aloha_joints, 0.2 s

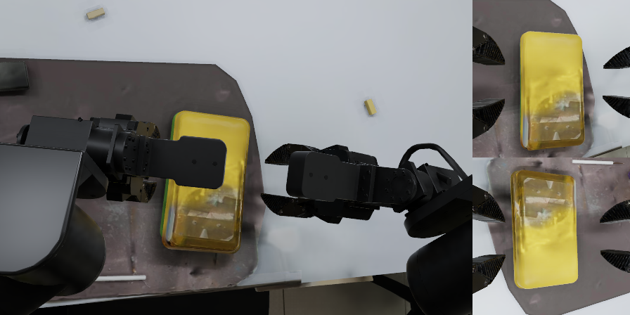R joints -16 -42 54 -131 18 69 56, 283 -76 88, 5 37 -93, 99 -13 0, 41. L joints -13 42 -46 -122 -29 46 -72, 304 99 87, -4 -37 -93, -99 10 0, 43. Camera 284 191 858, 4 -27 -96, 0 -96 27
[-0.230, 0.730, -0.810, -2.135, -0.503, 0.809, -1.263, 0.41, -0.271, -0.727, 0.946, -2.294, 0.316, 1.206, 0.970, 0.39]

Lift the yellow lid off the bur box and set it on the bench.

[-0.245, 0.722, -0.828, -2.127, -0.512, 0.808, -1.275, 0.39, -0.282, -0.722, 0.957, -2.284, 0.317, 1.200, 0.975, 0.39]
